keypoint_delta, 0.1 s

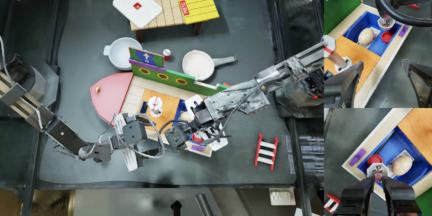R 126 719 158, 3 100 1, -46 1 89, 10. L -10 711 135, 81 53 26, 31 0 -95, 62. Camera 825, 1 95 30, 100 -1 0

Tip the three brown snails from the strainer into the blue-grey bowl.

R506427515473499498484499482 L500500500501501496498500505
